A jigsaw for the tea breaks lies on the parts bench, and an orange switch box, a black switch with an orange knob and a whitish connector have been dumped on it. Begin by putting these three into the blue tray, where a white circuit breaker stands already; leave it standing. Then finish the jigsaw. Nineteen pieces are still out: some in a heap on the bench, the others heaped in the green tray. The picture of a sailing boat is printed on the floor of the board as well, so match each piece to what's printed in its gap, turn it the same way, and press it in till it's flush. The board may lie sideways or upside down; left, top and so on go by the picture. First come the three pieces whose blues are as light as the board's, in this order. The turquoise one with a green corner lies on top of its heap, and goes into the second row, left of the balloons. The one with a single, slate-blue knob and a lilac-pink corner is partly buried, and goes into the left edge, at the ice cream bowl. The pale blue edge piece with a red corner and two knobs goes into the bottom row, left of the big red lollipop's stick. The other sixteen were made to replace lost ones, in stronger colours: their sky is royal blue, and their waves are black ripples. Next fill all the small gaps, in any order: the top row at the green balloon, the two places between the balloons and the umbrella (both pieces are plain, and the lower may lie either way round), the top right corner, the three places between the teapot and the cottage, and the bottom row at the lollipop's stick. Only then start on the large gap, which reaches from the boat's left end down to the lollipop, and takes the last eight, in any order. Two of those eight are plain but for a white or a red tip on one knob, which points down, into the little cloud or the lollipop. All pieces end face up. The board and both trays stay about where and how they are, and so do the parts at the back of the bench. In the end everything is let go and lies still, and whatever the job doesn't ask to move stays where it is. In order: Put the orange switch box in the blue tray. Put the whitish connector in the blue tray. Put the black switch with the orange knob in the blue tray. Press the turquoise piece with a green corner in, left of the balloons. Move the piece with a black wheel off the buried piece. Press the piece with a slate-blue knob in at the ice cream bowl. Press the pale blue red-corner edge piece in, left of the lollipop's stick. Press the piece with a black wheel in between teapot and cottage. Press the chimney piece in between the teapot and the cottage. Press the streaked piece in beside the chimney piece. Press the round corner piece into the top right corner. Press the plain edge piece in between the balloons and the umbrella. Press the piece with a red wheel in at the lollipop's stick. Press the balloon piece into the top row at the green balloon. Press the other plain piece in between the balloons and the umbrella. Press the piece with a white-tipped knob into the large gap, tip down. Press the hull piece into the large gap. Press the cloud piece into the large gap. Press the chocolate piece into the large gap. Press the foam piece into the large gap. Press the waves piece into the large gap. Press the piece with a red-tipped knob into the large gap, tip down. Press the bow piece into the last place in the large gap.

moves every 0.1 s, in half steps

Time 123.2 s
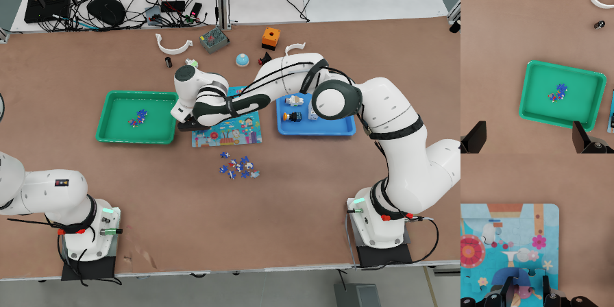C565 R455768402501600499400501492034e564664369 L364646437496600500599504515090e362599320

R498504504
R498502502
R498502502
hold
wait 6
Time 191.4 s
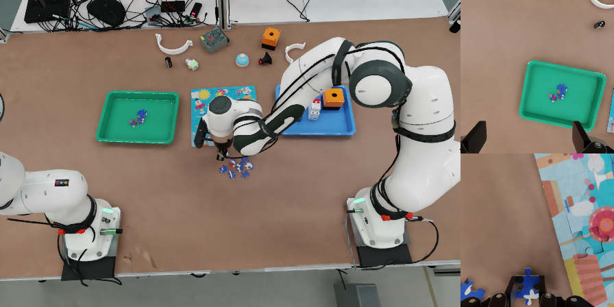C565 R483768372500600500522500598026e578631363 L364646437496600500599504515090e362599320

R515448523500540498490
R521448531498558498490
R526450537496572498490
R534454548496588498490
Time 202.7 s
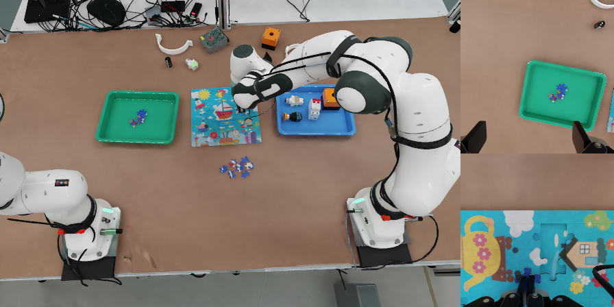C565 R500767425500600500508500400003e575632362 L364646437496600500599504515090e362599320

R490454462500492500500
R486450445500488500500
R485450421500482500491
R486452403500478500486
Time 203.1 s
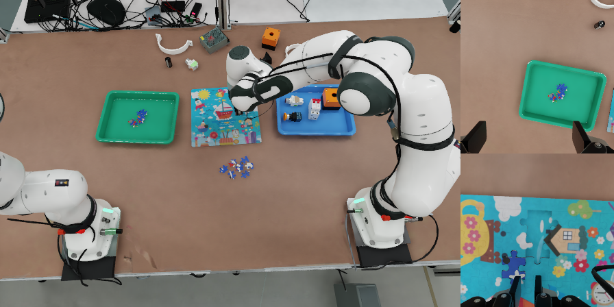C565 R496764419500600500513500401012e575630359 L364646437496600500599504515090e362599320

R485458383500474500514
R484460371500470500526
R480466361500466502526
R476470357502464504512
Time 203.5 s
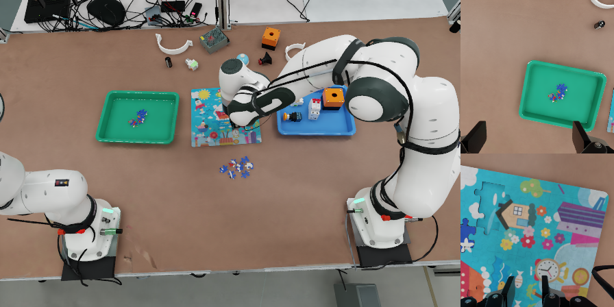C565 R492761400502600499527499404032e575625352 L364646437496600500599504515090e362599320

R476476357502462504500
R476482359502462504500
R478488365502464504500
R478492371502464504500
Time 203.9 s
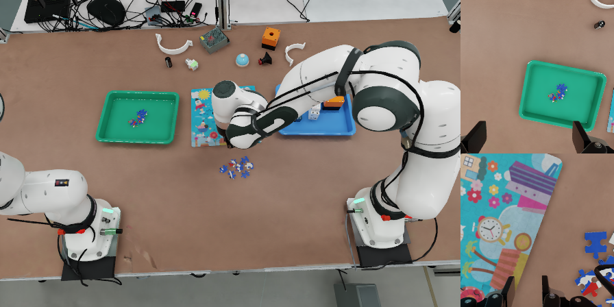C565 R487761381502600499542499409032e574622346 L364646437496600500599504515090e362599320

R479496385502468504500
R481498395500470504500
R484502413500474506500
R485504429500478506500
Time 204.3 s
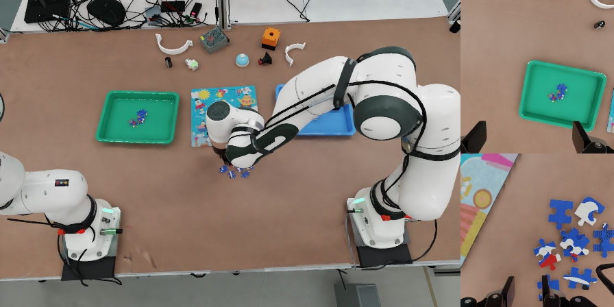C565 R483763362502600500556498417032e572622341 L364646437496600500599504515090e362599320

R490508450502482506500
R492512462500486504500
R493512476500490504500
R493514486500492504500
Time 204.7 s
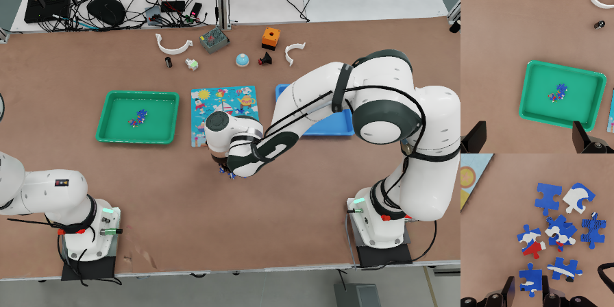C565 R482766356502600500560499420032e571622340 L364646437496600500599504515090e362599320

R492510494500494506500
R492506498500496506500
R494502498
R494496500
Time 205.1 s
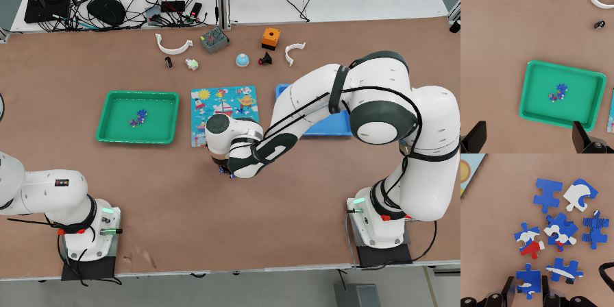C565 R482768355502600500561499421032e570623340 L364646437496600500599504515090e362599320

R494494500
R494494500
R494494500
R498494500
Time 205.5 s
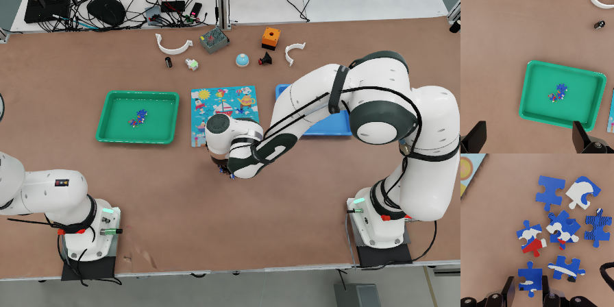C565 R481767355500600500561500421032e570623340 L364646437496600500599504515090e362599320

R500494500
R504496500
R504496500
R504494500
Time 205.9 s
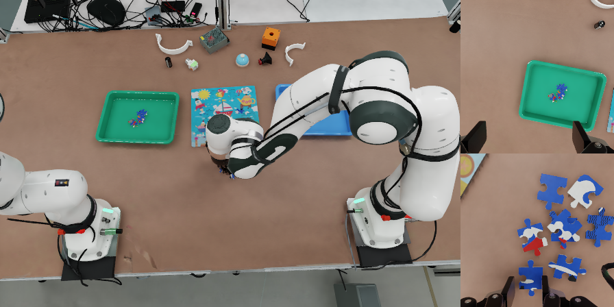C565 R481768355500600500562500422032e570623340 L364646437496600500599504515090e362599320

R504494500
R504494500
R504494500
R502496500
hold
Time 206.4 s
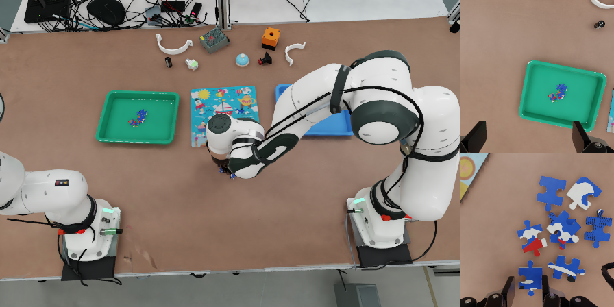C565 R481767355500600500562500422032e570623340 L364646437496600500599504515090e362599320

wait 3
R502502500
R502504500
R502506500
R500506500
R498508500
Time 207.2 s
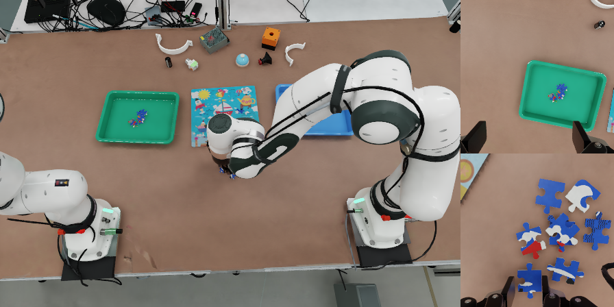C565 R482767355500600500562500422032e570623340 L364646437496600500599504515090e362599320

R496508500
R496510500
R496512500
R496514500
R494514500
R494514498
R494514498
R494514498
R494514498
R492514500
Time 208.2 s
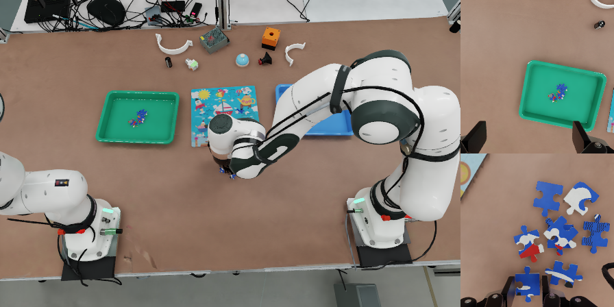C565 R483768355500600500562500422032e570623340 L364646437496600500599504515090e362599320

R492514500
R492512500
R492510500
R492506500
